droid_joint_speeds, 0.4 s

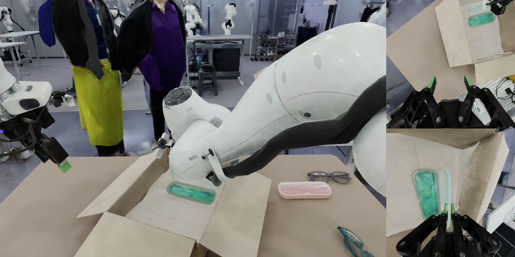R joints 60 23 -23 -104 -20 137 -14, 579 -15 73, 39 -15 -91, 85 -31 42, 11. L joints -20 -41 12 -150 0 128 23, 410 333 221, 27 -18 -94, -52 -86 1, 81. Camera -99 -18 565, 90 3 -44, 3 -100 -2

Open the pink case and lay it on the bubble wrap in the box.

[-0.10, -0.01, 0.11, 0.01, -0.06, -0.02, 0.05, 0.57, 0.06, 0.04, 0.04, 0.07, 0.06, -0.11, 0.03, 0.08]
